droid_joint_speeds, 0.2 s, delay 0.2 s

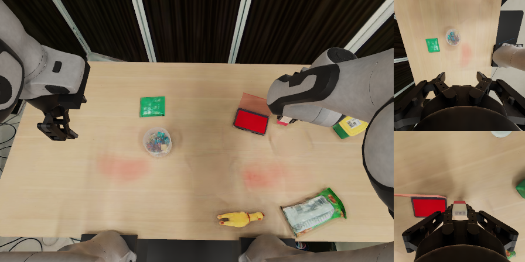R joints -3 14 -8 -143 5 156 -44, 462 -343 67, 0 0 -100, -28 -96 0, 33. L joints 1 -40 0 -153 1 112 46, 330 261 320, -2 1 -100, -100 0 2, 85. Camera 116 -22 793, 37 0 -93, 2 -100 1

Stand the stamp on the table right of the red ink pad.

[-0.01, 0.02, 0.01, 0.00, 0.00, 0.01, -0.01, 1.00, 0.00, 0.00, 0.00, 0.00, 0.00, 0.00, 0.00, 0.00]
